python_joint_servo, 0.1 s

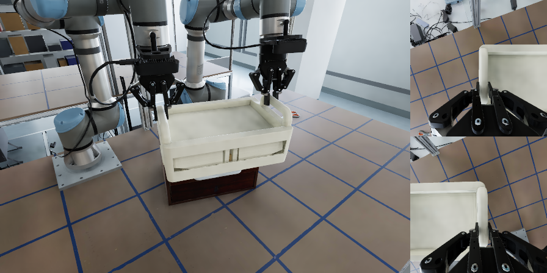R joints 97 -91 84 -84 -91 28, 475 -182 392, 0 0 -100, -35 -94 0, 23. L joints -101 -99 -76 -82 88 9, 581 123 394, 20 -7 -98, -34 -94 0, 23. Camera 981 -400 658, -69 49 -53, 58 82 0
right.servo_j([1.698, -1.592, 1.463, -1.469, -1.580, 0.492])
right.gripper.move(0.023)
left.servo_j([-1.759, -1.730, -1.334, -1.432, 1.542, 0.150])
left.gripper.move(0.023)

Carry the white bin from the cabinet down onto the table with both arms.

right.servo_j([1.675, -1.546, 1.423, -1.476, -1.579, 0.461])
right.gripper.move(0.000)
left.servo_j([-1.766, -1.788, -1.271, -1.436, 1.543, 0.144])
left.gripper.move(0.001)
